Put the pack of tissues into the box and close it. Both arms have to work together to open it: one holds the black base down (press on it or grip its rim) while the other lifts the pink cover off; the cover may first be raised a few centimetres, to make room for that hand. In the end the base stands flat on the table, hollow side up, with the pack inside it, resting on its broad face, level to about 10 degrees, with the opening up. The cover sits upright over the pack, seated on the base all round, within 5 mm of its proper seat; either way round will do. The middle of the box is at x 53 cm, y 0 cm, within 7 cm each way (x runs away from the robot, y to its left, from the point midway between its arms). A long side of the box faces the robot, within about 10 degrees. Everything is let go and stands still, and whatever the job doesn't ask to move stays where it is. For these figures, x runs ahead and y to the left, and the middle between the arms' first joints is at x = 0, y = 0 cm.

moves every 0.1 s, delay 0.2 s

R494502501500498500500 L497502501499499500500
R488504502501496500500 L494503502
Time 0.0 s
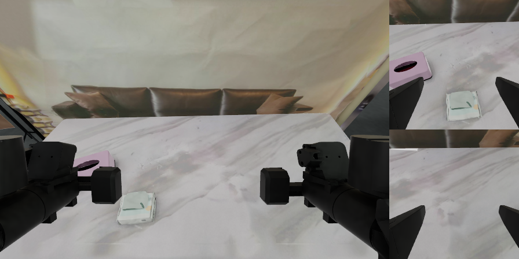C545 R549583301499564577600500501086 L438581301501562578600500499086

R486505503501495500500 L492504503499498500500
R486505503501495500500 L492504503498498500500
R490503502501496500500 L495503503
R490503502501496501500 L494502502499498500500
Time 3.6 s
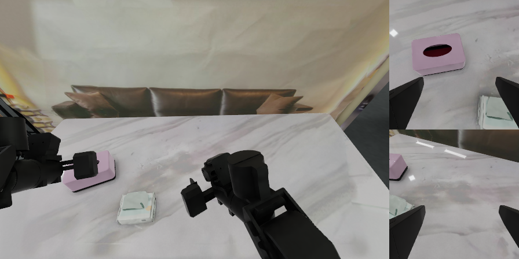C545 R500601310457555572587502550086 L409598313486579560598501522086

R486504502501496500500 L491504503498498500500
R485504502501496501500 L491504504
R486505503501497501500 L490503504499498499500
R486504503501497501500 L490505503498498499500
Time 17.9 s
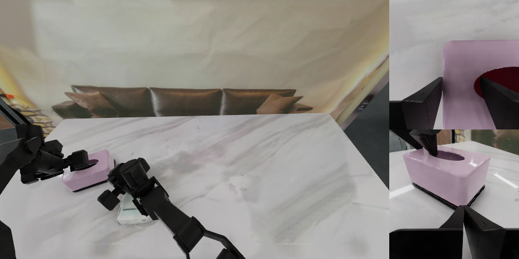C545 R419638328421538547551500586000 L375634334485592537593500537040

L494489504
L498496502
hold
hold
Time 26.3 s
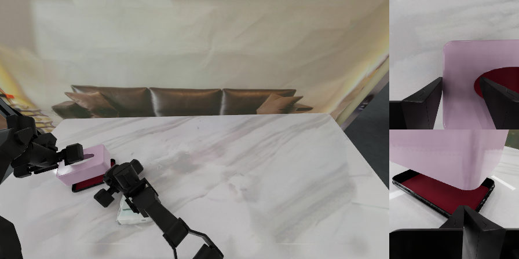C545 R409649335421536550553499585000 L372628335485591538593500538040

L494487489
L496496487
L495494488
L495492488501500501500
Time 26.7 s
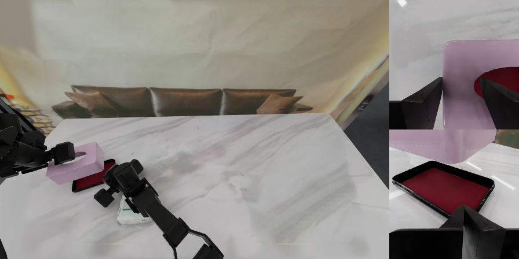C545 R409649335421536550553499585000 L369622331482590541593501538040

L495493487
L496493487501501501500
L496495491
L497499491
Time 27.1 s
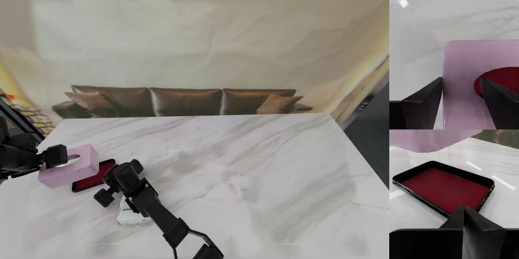C545 R409649335421536550553499585000 L367618326482589542593502537040

L498501488499500501500
L499501485
L498502485
L498502485499500500500
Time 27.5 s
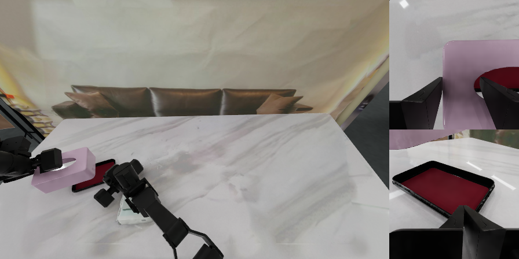C545 R409649335421536550553499585000 L367618322481589541593503537040

L498502485
L498501486
L498502486499500499500
L499501491
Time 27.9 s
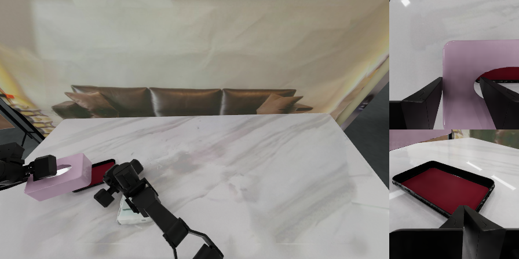C545 R409649335421536550553499585000 L366619316481589541593503537040

L499501490
L500502489499500500500
L499503486
L498503485
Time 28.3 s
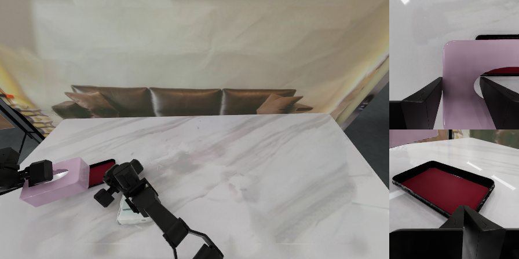C545 R409649335421536550553499585000 L365619311482590540593503537040

L498504485499500500500
L498503485
L499503486
L498503486499499500500
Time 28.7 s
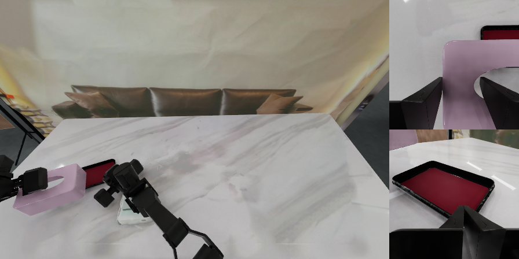C545 R409649335421536550553499585000 L364621305481591538593503537040

L499506487
L500509489
L501511489
L501511490
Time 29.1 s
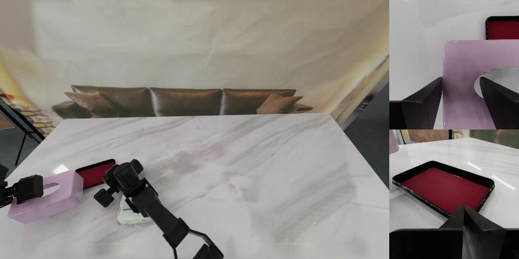C545 R409649335421536550553499585000 L364623300481591537592504538040

L501510491
L501509492
L501508492
L500507493
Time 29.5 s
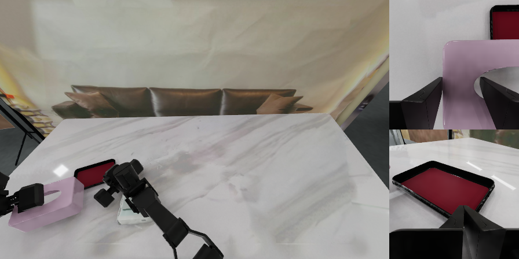C545 R409649335421536550553499585000 L364627296481591537592504538040

L500507493
L500505495499500500500
L500503496
L500502498
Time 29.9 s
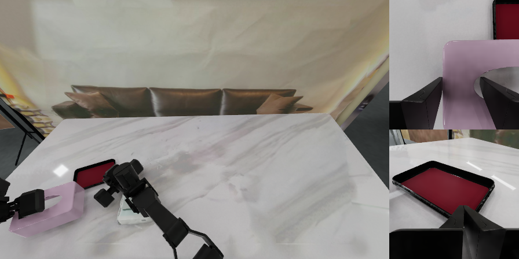C545 R409649335421536550553499585000 L365629294481591537592504538040

L501506497
L501506497
L501505497
L501503498
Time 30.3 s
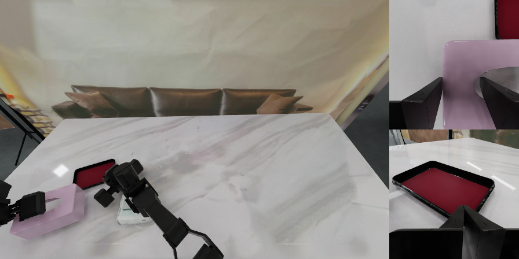C545 R409649335421536550553499585000 L365631293481591536592504538040

L500503499
L500505498
L501504498
L501504498
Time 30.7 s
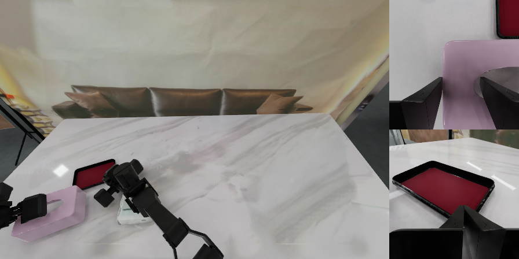C545 R409649335421536550553499585000 L365633292481591536592504538040

L501504498
L501504498
L501504498
L500504498
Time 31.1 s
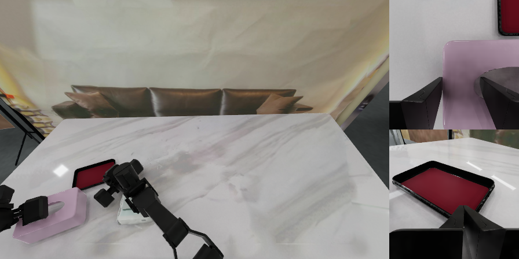C545 R409649335421536550553499585000 L366635291481591536592504538040

L500502498
L500502499
hold
hold
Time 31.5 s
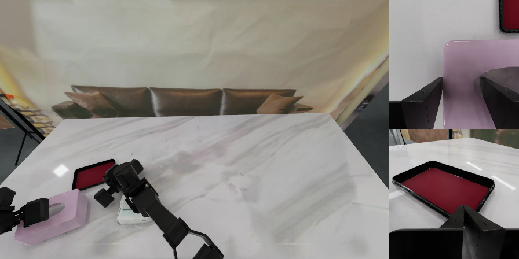C545 R409649335421536550553499585000 L366636291481591536592504538040

hold
L500502499
L500503500
L500505500
L500506500
L500505500
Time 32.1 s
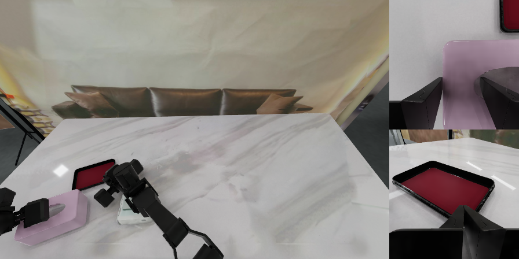C545 R409649335421536550553499585000 L366636291481591537592504538040

L500505500500499501500
L501505500
L501505500
L500504500
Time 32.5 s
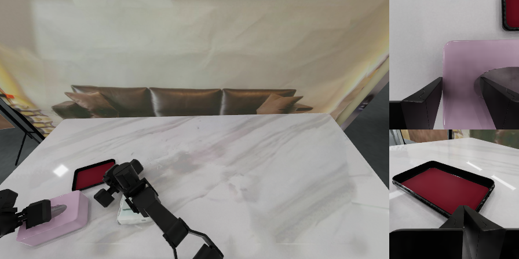C545 R409649335421536550553499585000 L366639291480591536592505538040

L500504500
L500505500
L500504501
L500504500
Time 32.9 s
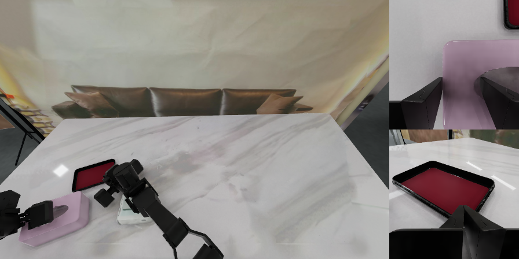C545 R409649335421536550553499585000 L366640291480591537592505538040

L500500500
L500500500
hold
hold
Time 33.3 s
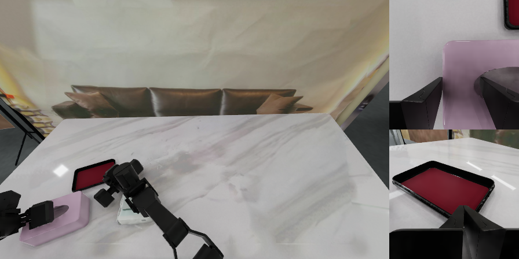C545 R409649335421536550553499585000 L366640291480591537592505538040

hold
hold
R501494499 L500501500500500500520
R501488499 L500500500500500500520
R502486498 L500500500500500500513
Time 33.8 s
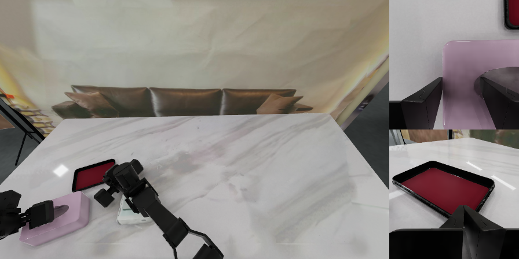C545 R409649334421537550553499585000 L366640291480591537592504538047

R501483499
R504481497
R506480496
R508483495
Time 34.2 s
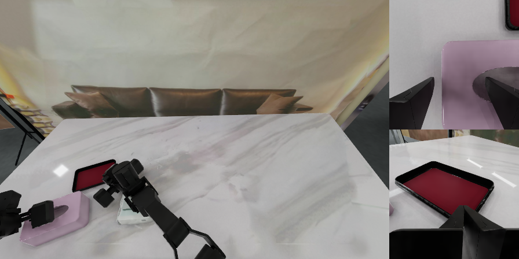C545 R410646333422539549553500585000 L366640291480591537592504538060

R508482494
R508483494
R508482495
R507483494
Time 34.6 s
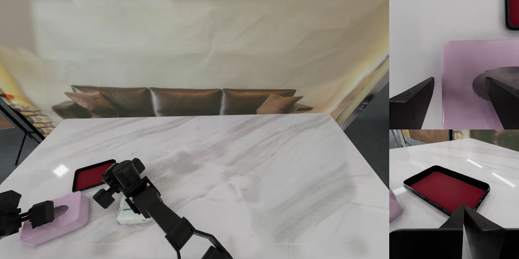C545 R414642330422539549553500585000 L366640291480591537592504538060

R504486496
R506487497501500500500 L501498499
R509487496 L501495498
R511486495 L502493498
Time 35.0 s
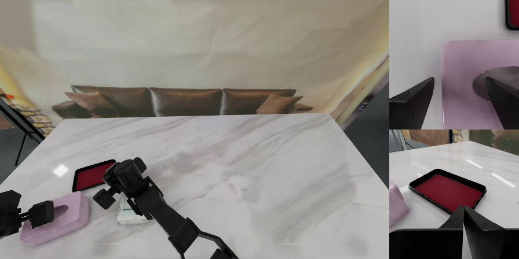C545 R416638328422539549553500585000 L366640291480591537592505538060

R512487496500500500500 L502493498
R512486496 L501493497
R512486495 L501493497
R512487495501501500500 L501492498
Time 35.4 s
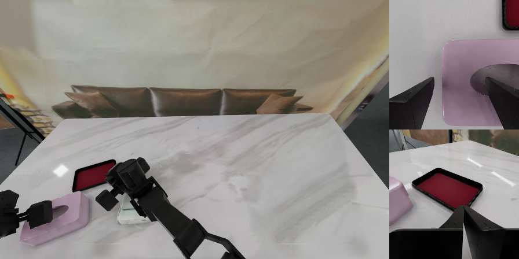C545 R421635326423540549553500585000 L367638290480591537592504539060

R508488497 L501494498
R509489498 L501494502
R511489497501501500500 L502494507
R514490498 L503493509501501500500
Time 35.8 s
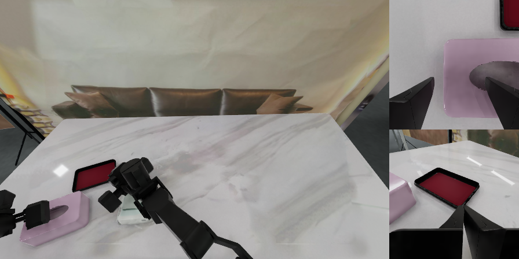C545 R425633324423541549554500584000 L367635289480591537592505539060

R514488497500501499500 L502494508
R513489496 L502494508
R513489497 L502493508
R513490498501501500500 L503494509500501499500
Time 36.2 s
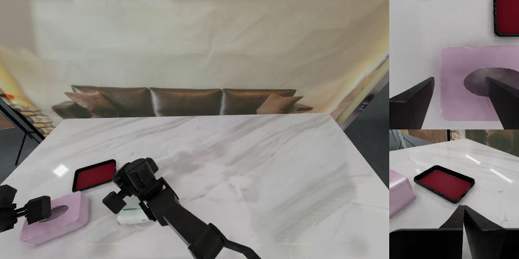C545 R431631323425543550555500584000 L368633292480591538592504538060

R511492498 L502496506
R511491498500501499500 L501496509
R512490497 L501498513
R513489497501501499500 L502499515
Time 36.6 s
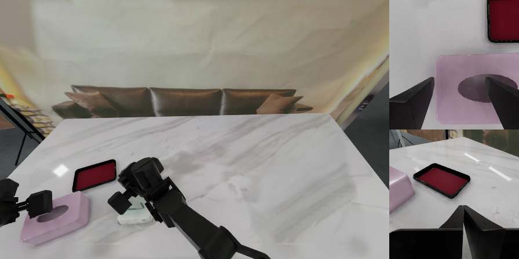C545 R436629321426545550556499583000 L369631295481591538593504537060

R514489499 L502499514
R513490498500501500500 L502499515501500499500
R514491498500501499500 L501499515
R514490498 L502500514
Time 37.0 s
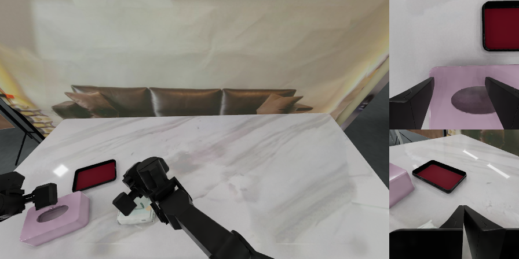C545 R441628320427547551557499582000 L369630301482591538593503537060

R511491498501501500500 L502499512
R511491498500501499500 L502500512
R513490499 L500500513
R513491497500501499500 L501501514
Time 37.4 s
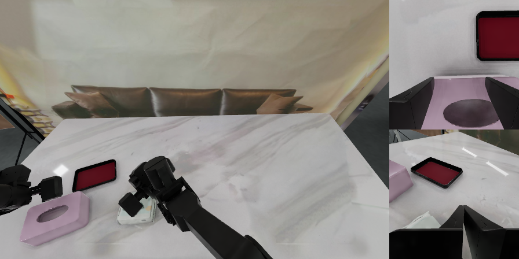C545 R446626319429549551557499582000 L370630307482591538593502537060

R514491498 L502501514500500499500
R513490497500501500500 L502501514
R513491497500501499500 L502502514
R514491498 L502501514
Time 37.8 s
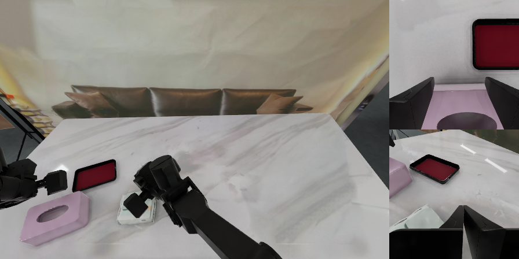C545 R452625318431551551559499581000 L371631312483591538593502537060

R512492498501501500500 L502501512
R511492498500501500500 L501504510501500499500
R513491498500502499500 L501507509
R514491498 L501509510
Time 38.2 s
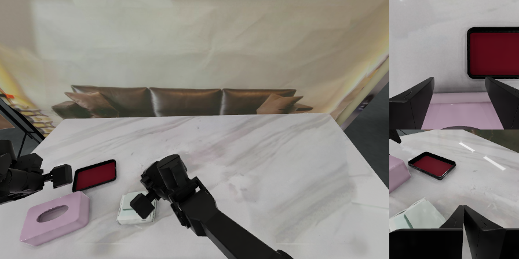C545 R457623316432552551560499580000 L372632317483591539593501537060

R514492497500502499500 L501509511
R514491498 L500509511
R514490498500501499500 L500508511
R514491498501502499500 L501508511
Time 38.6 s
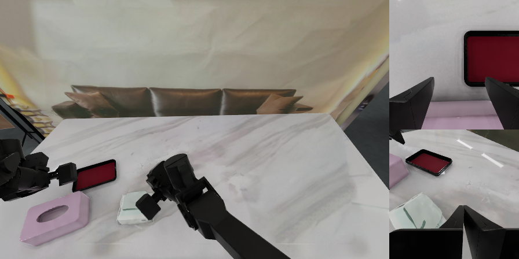C545 R463621315434555552561499579000 L372635321484591539593500537060

R511491498 L501506509
R510492498500501500500 L501506506
R513491498500501500500 L500506504
R515491498500502499500 L499506504
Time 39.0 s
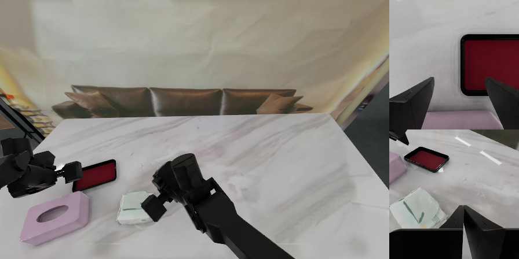C545 R468620314436556553563498578000 L373639324484591539593501537060

R513491497 L500506504
R513491498500502499500 L500505504
R514492498 L501506504
R514491498500502500500 L500506504
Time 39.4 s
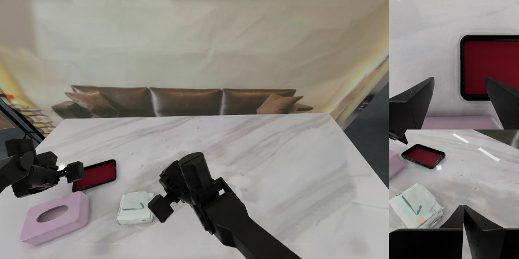C545 R473618313438558553564499576000 L372641326484591539593501537060

R512492498 L500506503
R511492497501501499500 L501503502
R513492497501502499500
R514490498500502499500
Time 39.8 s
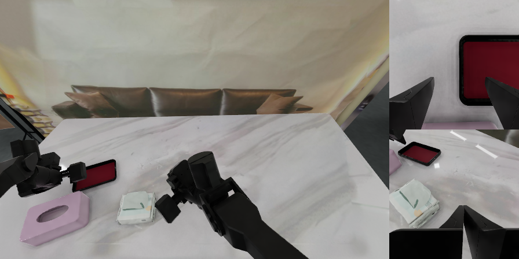C545 R479617311440559554566499575000 L373643327484591539593501537060

R514491498500502500500
R514490498500502500500
R514491498500502499500
R514491498500502499500
